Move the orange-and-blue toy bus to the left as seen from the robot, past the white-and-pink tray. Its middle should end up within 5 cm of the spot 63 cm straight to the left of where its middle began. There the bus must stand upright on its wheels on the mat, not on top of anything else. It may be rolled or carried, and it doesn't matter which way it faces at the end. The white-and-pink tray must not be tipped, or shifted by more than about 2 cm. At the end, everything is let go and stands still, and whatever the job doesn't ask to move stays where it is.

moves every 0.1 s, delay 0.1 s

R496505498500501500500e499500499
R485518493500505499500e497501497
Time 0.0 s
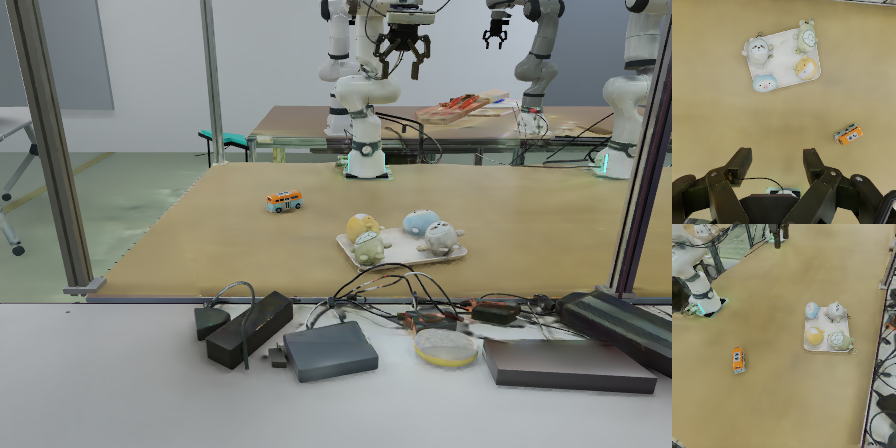C521 R544534608497600506400498493065e533475721

R467538486500511498500e494502493
R446562481499518497500e490503490
R427584481499525495500e487504487
R412601488499531494500e484505485
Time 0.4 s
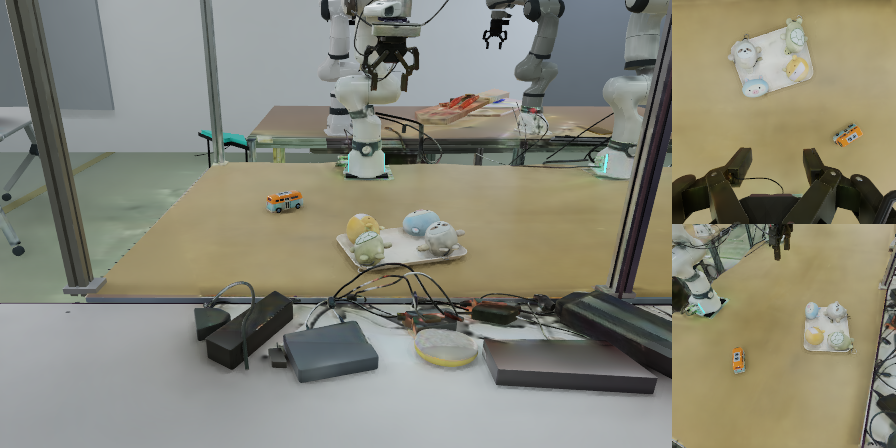C521 R530548603499600505400499506065e530475719

R401611501499535494500e483506485
R431579507499527496500e489504491
R429579519499529497500e489503493
R426579530497532499500e490503495
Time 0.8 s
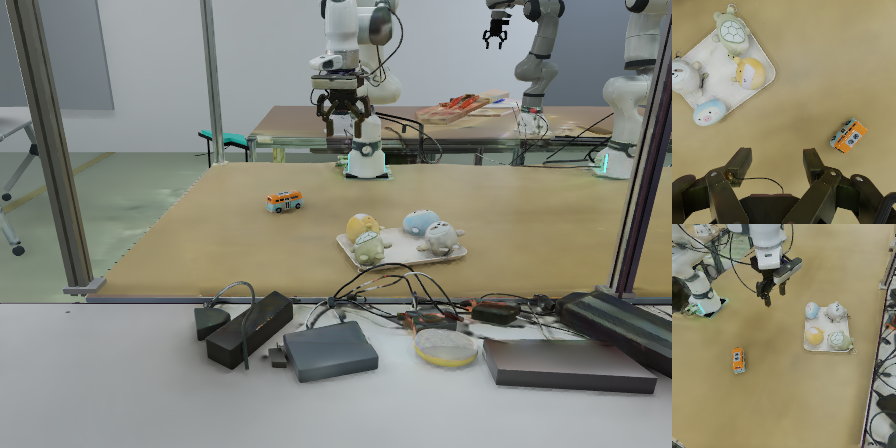C521 R498581605504600505408502539065e524477713

R414587545497537500500e488503495
R408591561497538502500e486504495
R415583569498536503500e487504495
R431567567498532503500e489503496
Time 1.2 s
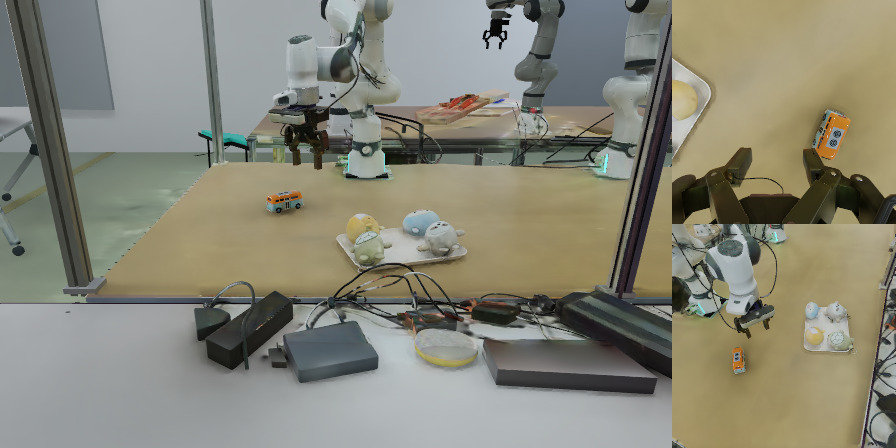C521 R471605620503600502425501566065e521479711

R451549557498527503500e492502498
R471529538498519502500e496501500
R488513518498512501500e499499502
R499503504498507500500
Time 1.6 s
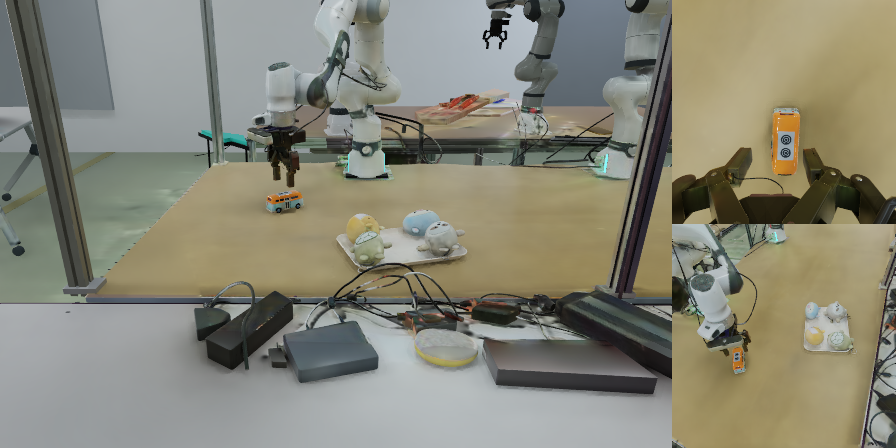C521 R457618636500600502440498580065e518480710

R504499497497504500500
R504499496498503500500
R505499496498503500500
R505499497498503499500
